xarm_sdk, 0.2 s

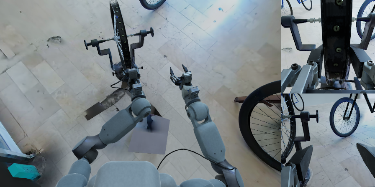R 651 -236 494, 95 24 -19, 25 -97 -1, 70. L 673 39 496, 95 25 -17, 25 -97 -4, 37. Camera 73 -27 1507, 38 0 -92, -1 -100 0
right.set_servo_cartesian([651.2, -235.8, 494.3, -177.5, -79.2, 11.7])
right.set_gripper_position(586)
left.set_servo_cartesian([673.5, 39.1, 496.0, -168.5, -79.7, 3.3])
left.set_gripper_position(314)

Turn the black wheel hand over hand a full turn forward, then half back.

right.set_servo_cartesian([641.6, -181.5, 484.2, -173.8, -81.4, 8.5])
right.set_gripper_position(585)
left.set_servo_cartesian([689.6, 42.9, 555.5, -173.8, -77.2, 8.5])
left.set_gripper_position(278)
